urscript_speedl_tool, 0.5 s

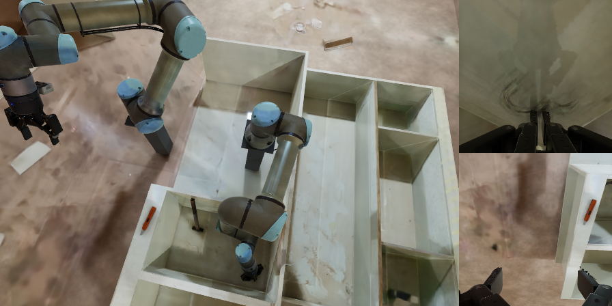R -585 704 328, -11 87 -48, 98 2 -20, 87. L 137 1515 -119, 24 87 -43, 88 -1 48, 8. Camera 1586, 0 93 38, 100 0 0

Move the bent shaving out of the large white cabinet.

speedl(in_tool([0.000, 0.000, 0.000, 0.00, 0.00, 0.00]), a=5) # right
rq_move(0) # right
speedl(in_tool([0.008, -0.001, -0.005, 0.00, 0.06, -0.01]), a=5) # left
rq_move(232) # left
